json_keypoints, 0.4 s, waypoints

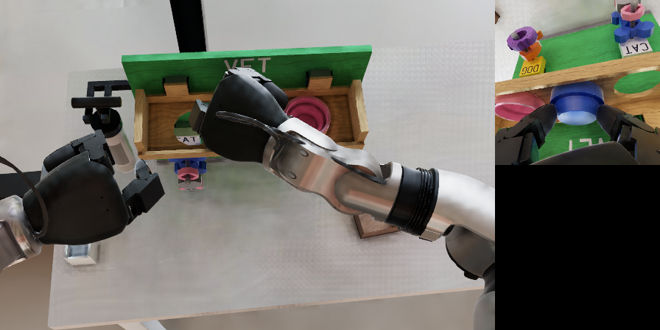R 379 26 229, 59 -17 -79, 30 95 2, 41, tips -13 58 129, -14 108 127, -47 42 59. L 315 186 244, 78 -6 -62, -9 -100 0, 60, tips 12 48 126, 12 118 134, 45 42 55. Camera 51 56 776, 43 -4 -90, -10 -100 0
{"right": {"points": [308.6, 47.0, 323.9, 369.8, -2.8, 228.5, 388.3, 55.1, 229.6], "thumb": [-12.8, 58.2, 129.3], "index": [-14.3, 107.6, 127.0], "middle": [-47.5, 42.1, 59.2]}, "left": {"points": [220.8, 193.5, 318.7, 311.2, 145.9, 244.1, 318.1, 225.6, 244.5], "thumb": [11.6, 48.3, 126.1], "index": [11.7, 118.3, 133.9], "middle": [45.1, 41.8, 55.5]}}

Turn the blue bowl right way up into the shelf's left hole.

{"right": {"points": [311.2, 44.8, 333.5, 375.5, 6.2, 237.9, 387.4, 42.2, 238.8], "middle": [-47.5, 42.1, 59.1]}, "left": {"points": [220.6, 190.6, 320.9, 309.0, 130.7, 247.1, 315.8, 229.2, 241.7], "thumb": [12.0, 46.9, 126.1], "index": [12.0, 119.7, 134.0]}}
